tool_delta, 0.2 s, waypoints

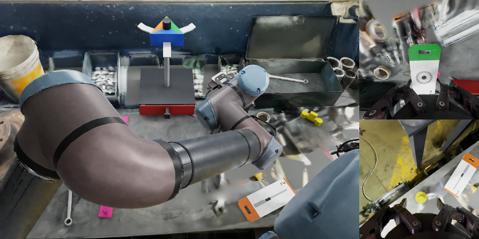R 473 786 319, -1 100 0, -85 0 52, 87. L 185 810 632, -4 92 40, -99 0 -11, 70. Camera 847, 3 81 59, 100 -3 0

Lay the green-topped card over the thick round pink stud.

R500500500500500500501 L489523502494500487460
